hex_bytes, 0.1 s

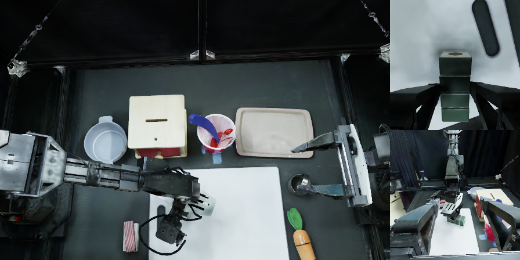R 189 611 145, -100 0 -5, -5 3 100, 63. L -36 884 129, -3 100 0, -93 -3 37, 36. Camera 918, -2 94 34, 100 2 0

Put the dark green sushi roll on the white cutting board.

800800800800800800000804803812800800800FFF
